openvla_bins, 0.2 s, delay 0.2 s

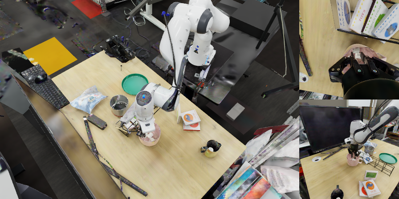R -24 187 1202, 0 56 83, 51 -71 48, 33. Camera 1150, 0 -57 -82

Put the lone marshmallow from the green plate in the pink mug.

128 113 107 128 128 128 107
